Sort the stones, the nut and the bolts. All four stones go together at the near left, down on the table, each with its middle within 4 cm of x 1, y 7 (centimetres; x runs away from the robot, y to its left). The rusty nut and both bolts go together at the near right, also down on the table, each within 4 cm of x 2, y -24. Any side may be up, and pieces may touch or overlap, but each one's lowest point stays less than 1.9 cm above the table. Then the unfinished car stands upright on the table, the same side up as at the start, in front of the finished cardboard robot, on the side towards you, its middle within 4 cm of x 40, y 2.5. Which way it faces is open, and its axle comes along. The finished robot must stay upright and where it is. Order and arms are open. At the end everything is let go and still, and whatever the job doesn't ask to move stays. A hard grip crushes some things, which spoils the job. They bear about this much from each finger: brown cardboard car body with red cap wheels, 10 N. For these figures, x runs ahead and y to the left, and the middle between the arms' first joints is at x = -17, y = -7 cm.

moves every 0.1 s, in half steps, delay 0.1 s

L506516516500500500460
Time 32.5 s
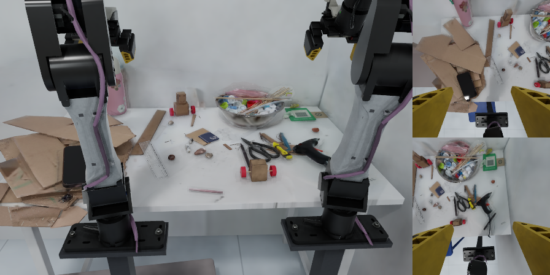C528 R580548442499589546600498505094 L438547435495588547600504503095

L513530532499502499460
L526560568497502500462
L535580598499502501483
L539596624499502501491
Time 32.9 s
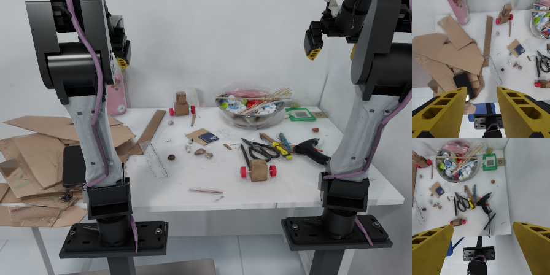C528 R580548442499589546600498505094 L441554440497590544600503500044

L539596635501500501500
L537590642504498502500
L540590642506498503500
L541590641504500502500
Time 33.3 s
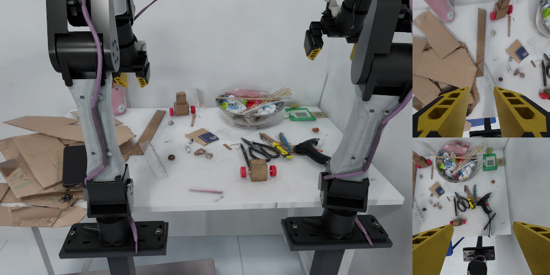C528 R580548442499589546600498505094 L448569456500593538600502496039

L541586644504502502500
L541578646507502502500
L543576645507502502500
L545584635503504500500
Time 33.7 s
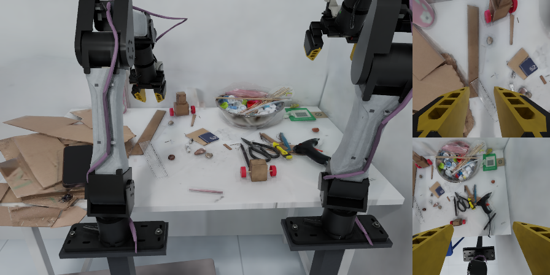C528 R580548442499589546600498505094 L456590478500595532600502493039

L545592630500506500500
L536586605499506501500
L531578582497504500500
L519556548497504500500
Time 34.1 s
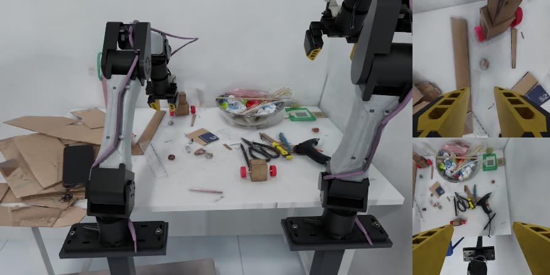C528 R580548442499589546600498505094 L462607497501595531599502489039

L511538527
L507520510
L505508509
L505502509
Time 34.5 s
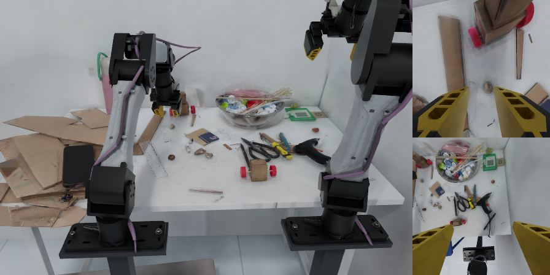C528 R580548442499589546600498505094 L464613501502596529599502488039

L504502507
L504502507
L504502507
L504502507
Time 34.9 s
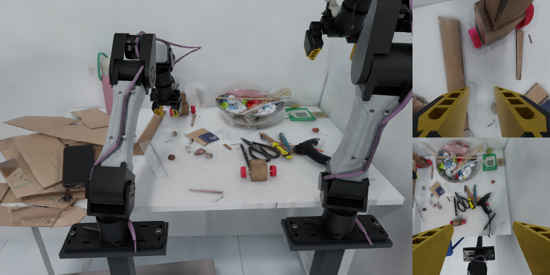C528 R580548442499589546600498505094 L464613501502596529599502488039

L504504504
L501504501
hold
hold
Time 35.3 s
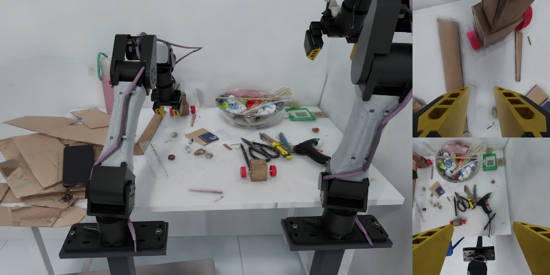C528 R580548442499589546600498505094 L464614502502596530599502488039

hold
L507500475490500501500
L514500450481500503500
L526500404460500507500
L535498369442500507500
L526508379447498507500
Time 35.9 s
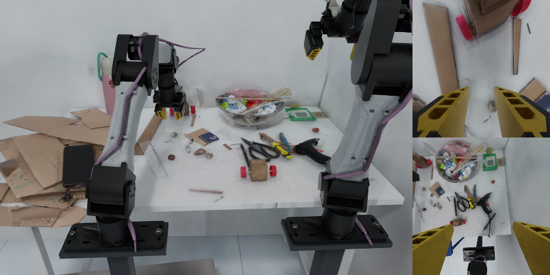C528 R580548442499589546600498505094 L467615496501598520599502486039

L511520409460496507500
L497542438473494506500
L489550456480494505500
L487546468486496505500
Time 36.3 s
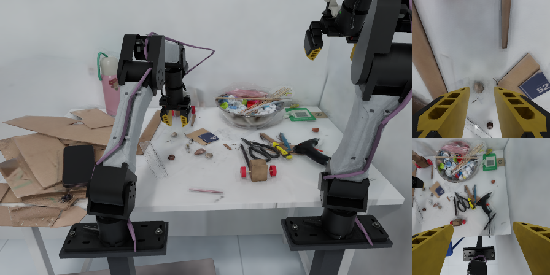C528 R580548442499589546600498505094 L472615486499600505599501485039

L490538480490496504500
L489526485494496503500
L491518487494496503500
L491514484494496503500
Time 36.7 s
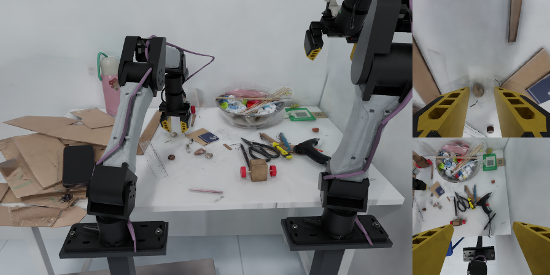C528 R580548442499589546600498505094 L472619485499600502599501485039

L489512485494496503500
L491512484494498503500
L491510484493498504500
L491508487494498503500
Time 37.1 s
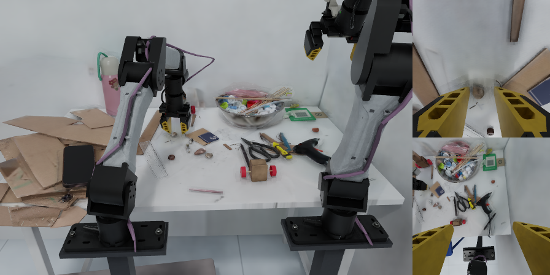C528 R580548442499589546600498505094 L472620484499600502599501485039

L492502491
L493502493
L495500494
L497496500
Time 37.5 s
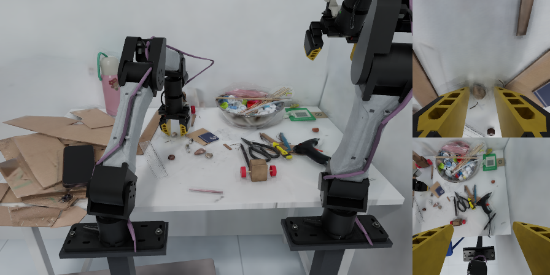C528 R580548442499589546600498505094 L471622483498600500599502486039

L497496500
L497496500
L497496500
L497496500
L497496500
L499496501
L500496500
L499496501
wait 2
L506496500
L508496500
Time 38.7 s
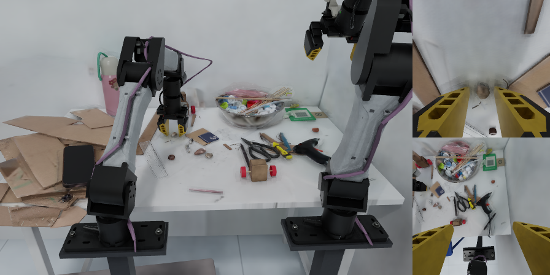C528 R580548442499589546600498505094 L470622483498600499599502487039

L508496500
L507496502501500499471
L504496502501500499471
L504496502501500499484
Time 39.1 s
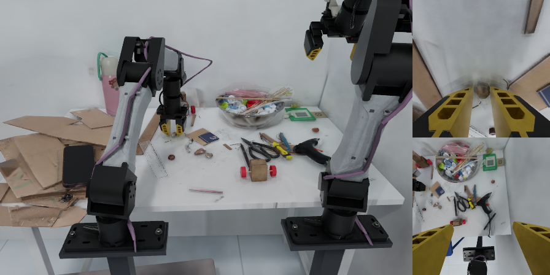C528 R580548442499589546600498505094 L470622483498600499599502487023

L504496502501500499492
L504496502501500499492
L504496502501500499492
L504496502
L503496503
L501496501
L501496501
L501496501
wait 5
L499472501
L499448501
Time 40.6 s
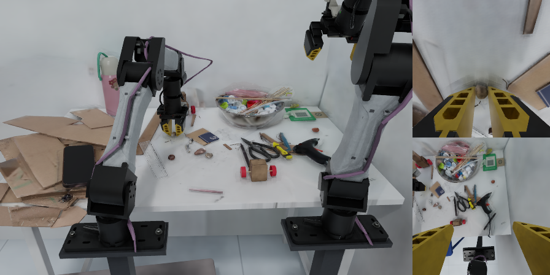C528 R580548442499589546600498505094 L470621483498600499599502487019

L497424464500508500490
L495408429500516500490
L491424371497530503490
L490448344497542503490
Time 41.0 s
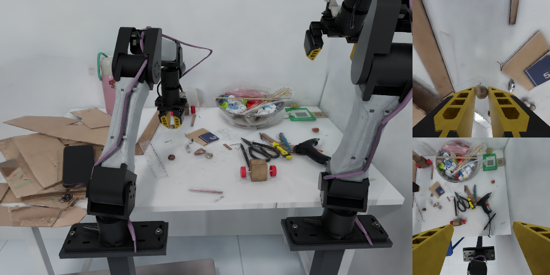C528 R580548442499589546600498505094 L469610477498600501599502484019

L490484331496550501490
L491506338500554500490
L490522347504554499490
L490530349504556499490
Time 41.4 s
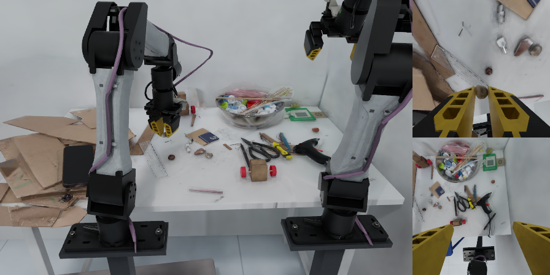C528 R580548442499589546600498505094 L467604446497600497593502463019

L492540364504554499490
L493552376504550499490
L497560413503538500490
L497562443503528500490
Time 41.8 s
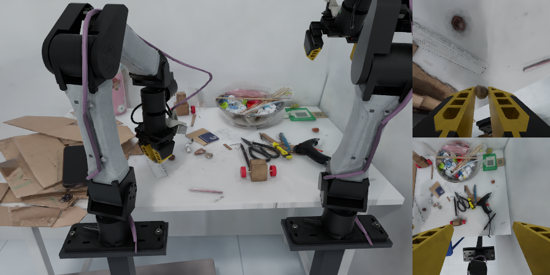C528 R580548442499589546600498505094 L464609420497600499581502442019

L501556483503516500490
L500550500503510500490
L504538510503506500490
L502536509
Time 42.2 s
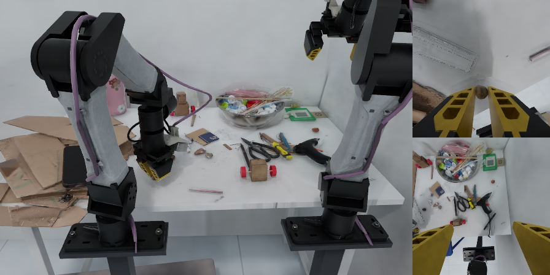C528 R580548442499589546600498505094 L464616415498600501577502436019

L500530503
L497524497496504501490
L496518496494504503490
L496518493494504503490
